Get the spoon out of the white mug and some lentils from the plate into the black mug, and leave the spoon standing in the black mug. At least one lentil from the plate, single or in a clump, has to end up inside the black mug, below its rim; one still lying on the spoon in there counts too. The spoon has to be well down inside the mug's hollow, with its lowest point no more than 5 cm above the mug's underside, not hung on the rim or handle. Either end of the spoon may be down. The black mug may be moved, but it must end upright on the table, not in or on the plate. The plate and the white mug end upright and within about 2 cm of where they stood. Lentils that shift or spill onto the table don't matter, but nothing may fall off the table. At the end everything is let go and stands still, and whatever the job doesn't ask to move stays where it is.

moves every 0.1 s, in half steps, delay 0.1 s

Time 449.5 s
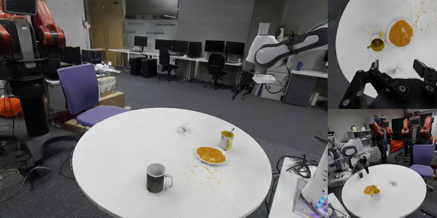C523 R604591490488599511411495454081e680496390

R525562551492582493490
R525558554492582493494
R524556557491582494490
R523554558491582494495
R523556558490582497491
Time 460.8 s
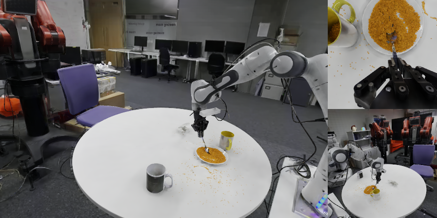C523 R564656501516596479416501445013e629530444

R525518447
R525514447
R522516452493502500490
R518522460486504495490
R510524473473504487490
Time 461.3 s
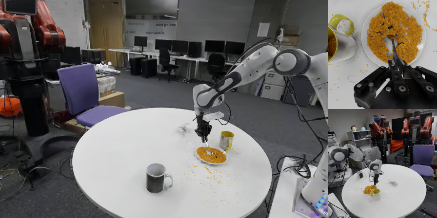C523 R569659493518595476417502445013e629528443

R503524483464504482490
R482500499463504483490
R464476512467502485490
R453456517475502493490
R447442516486502501490
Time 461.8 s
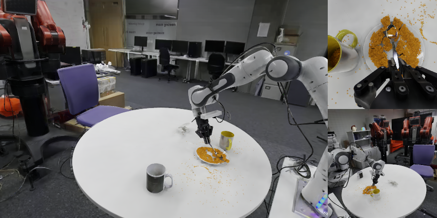C523 R572657489530586459416504445013e626535447

R454458511491502504490
R466478505494500505490
R476498501495500504490
R480510497
R482514496
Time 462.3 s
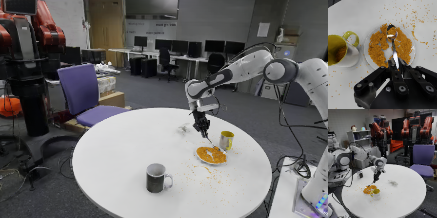C523 R568649491531585456416502445013e625538448

R482512496
R485510496
R490504500
R494500502
R500498503
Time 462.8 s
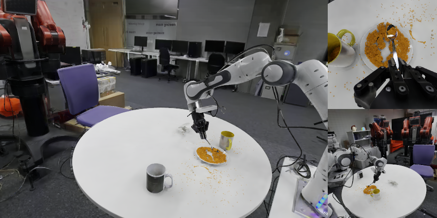C523 R565651490530584455416501446013e624540448

R502498503
R504498502
R506498501
R504500499
R502498499
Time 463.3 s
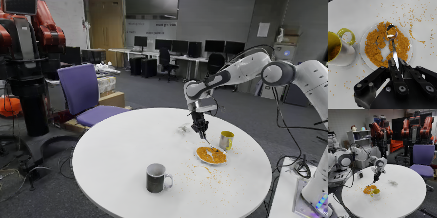C523 R565651491529584455416500446013e624541448

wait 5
R490492490500506500490
R477484482500510500490
R452470465500518500490
R431456454502526499490
R416446443503532498490
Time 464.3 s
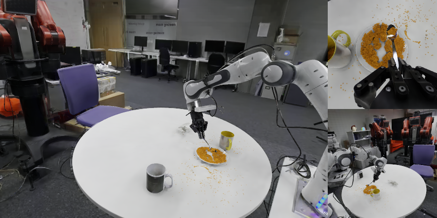C523 R561649488526584452414498449013e623540447

R408440436503534498490
R406440432502536496490
R408442431502538496490
R408452431502538496490
R408460431502540496490
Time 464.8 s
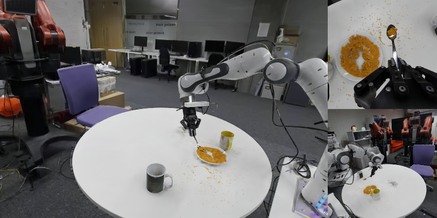C523 R544639475517584448406498467013e620537442

R404476429503540498490
R399490430504542499490
R400502427506542498490
R400508424506544498490
R402512420504544499490
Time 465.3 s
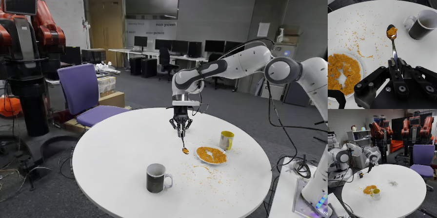C523 R526634461506584446401499488013e617535437

R405514418503544498490
R409514420503542498490
R411512422503542498490
R426512435503536498490
R439512448503530498490
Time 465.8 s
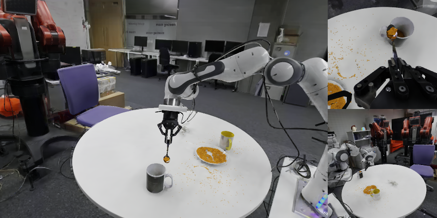C523 R508635445495585447400500510013e613535431

R463510473502522499490
R479510491500516500490
R490510503500514500490
R493510508500512500490
R495512506500510500490
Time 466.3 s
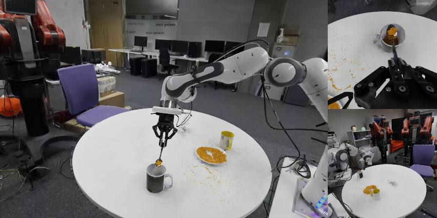C523 R502635439492585448401500517013e611535428

R495510506500510500490
R497510502500508500490
R497506500
hold
hold
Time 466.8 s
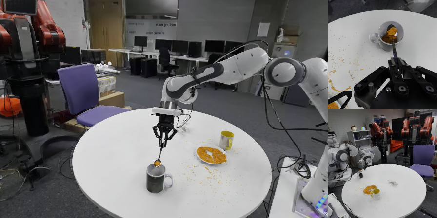C523 R502637440490585449402501521013e611535429

hold
hold
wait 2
R498506494509500499490
R495512486518500497490
R495520476530498493490
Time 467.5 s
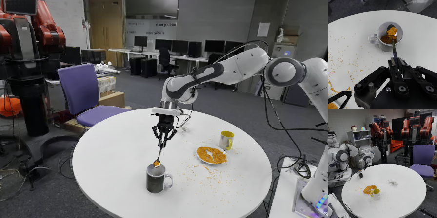C523 R501637440489586450402500522013e611535428

R498520470540498490490
R501512467546498489490
R506502474551498488490
R509494479552498487490
R511492485552500487490
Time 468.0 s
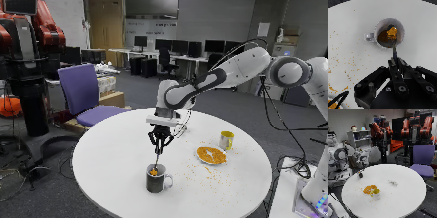C523 R498642434493595470402500521013e608533420

R512494486551500488490
R511498487551500488490
R511506487547500490490
R506512488545500490490
R506514491539498492490
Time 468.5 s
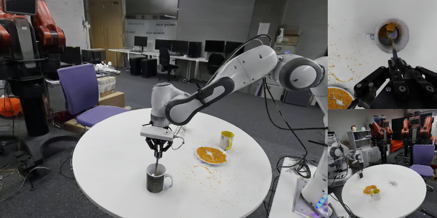C523 R498643428501600499402501522013e606531407

R502516493537498493490
R500512503526498496490
R499508508518498497490
R499502516510498500490
R497496520507500500490
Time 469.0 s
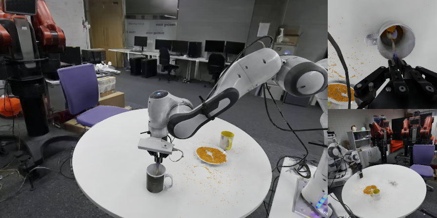C523 R499646424504599514402501522013e604532400

R499496518507498500490
R498496514507498500490
R498496507
R497498502
hold
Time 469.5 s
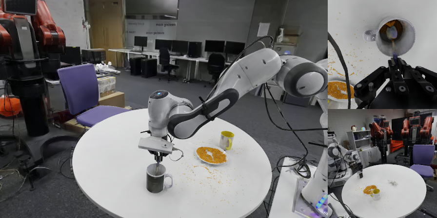C523 R499646427504599517402500521013e604532399

hold
hold
hold
hold
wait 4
R499498498498500501533
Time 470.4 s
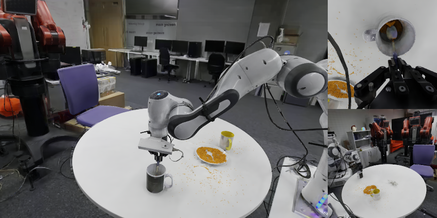C523 R499646427504598518402500521013e604532399

R499498498498500501533
R500498500499500498532
R500498500499500498523
R502476499497500500515
R503454500497500500506
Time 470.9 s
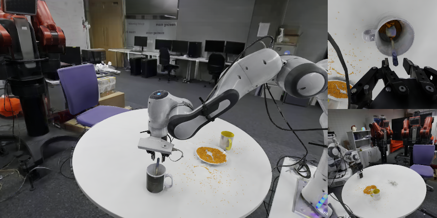C523 R498645427503598518402500521043e605532399

R508418507487500499508
R514384512478500501507
R521380515468500501513
R525388514462498503507
R525426504471496501506
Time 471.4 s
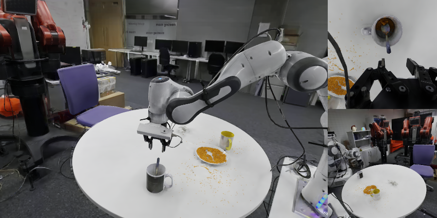C523 R496632430500599511403498523057e608528401

R522462493480494500500
R519488481488494497500
R518500474491494494500
R518502474491494494500
R519500481492494496500
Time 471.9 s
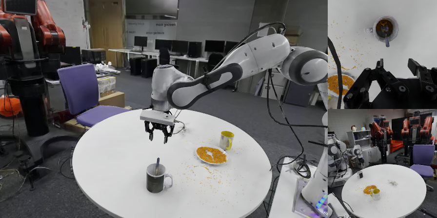C523 R497625432499600503403498523061e611524405

R515498489495496496500
R512496496
R510494497
R506494498
R504494499
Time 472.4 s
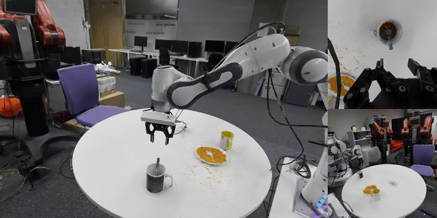C523 R499625430501600500402501521061e611524405

R503496500
hold
hold
hold
hold
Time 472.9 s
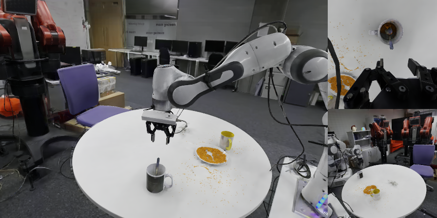C523 R499624430501600500402501521061e612524405

hold
hold
hold
hold
hold
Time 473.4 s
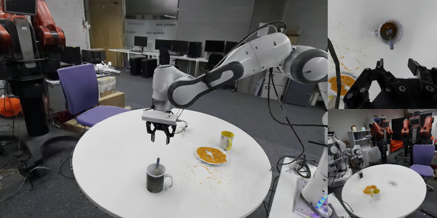C523 R500624430501600500402501521061e612523405

hold
hold
hold
hold
hold
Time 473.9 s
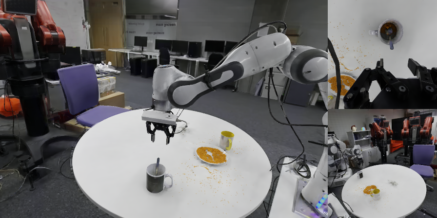C523 R500624430501600500402501521061e612523405

done
